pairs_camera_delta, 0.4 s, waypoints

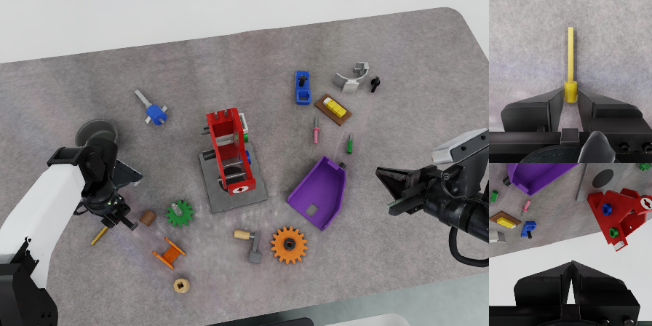R 225 17 520, -52 -35 78, -85 23 -47, 0. L -303 128 740, -12 52 84, -79 -56 24, 15. Camera 748, 0 -39 -92

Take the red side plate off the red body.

R: position x=+0 y=+0 z=+0 rotation rx=+0.0 ry=-0.1 rz=+0.0 | L: position x=+6 y=-22 z=-38 grip=+12
